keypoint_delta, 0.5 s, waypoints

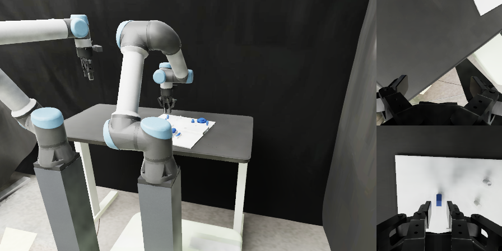R -138 521 1512, 0 100 0, 92 0 -38, 23. L -531 258 1304, -1 100 3, 56 3 -83, 85. Camera 585, 0 38 92, 100 1 0

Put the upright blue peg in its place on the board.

R500524501500499500500499499
